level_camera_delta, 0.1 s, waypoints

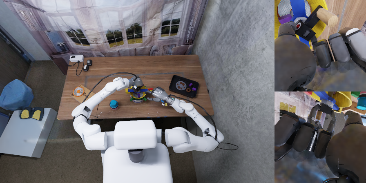R 74 1127 540, -63 71 31, 42 65 -64, 36, tips -52 -145 231, -50 -190 233, -17 -148 130, 6 -146 128, 25 -145 122. L -4 1154 620, -22 96 19, 67 0 75, 41, tips -82 140 220, -82 192 220, -37 148 124, -17 150 123, 3 155 118. Camera 1335, -1 89 46, 100 1 0

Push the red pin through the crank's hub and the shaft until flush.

R500500500501500499503t500500500i500500500m500500500r500500500 L499499501501506501503t500500500i500500500m500500500r500500500
